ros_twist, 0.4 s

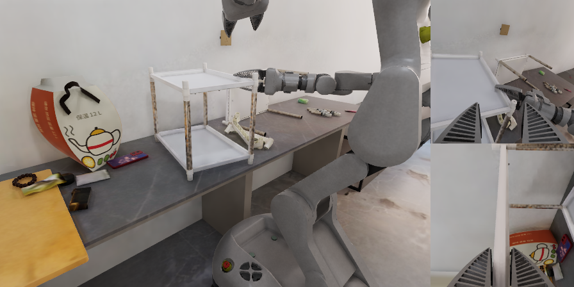R 462 39 341, 80 60 2, 2 0 -100, 28. L 265 224 522, 65 -63 -42, -59 -77 24, 64. Camera -281 782 503, 70 -59 -39, -65 -76 0

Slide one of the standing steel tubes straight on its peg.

right_twist: {linear: {x: 0.002, y: -0.001, z: -0.007}, angular: {x: 0.03, y: 0.00, z: 0.02}}
right_gripper: {position: 0.000}
left_twist: {linear: {x: 0.000, y: 0.000, z: 0.000}, angular: {x: 0.00, y: 0.00, z: 0.00}}
left_gripper: {position: 0.065}
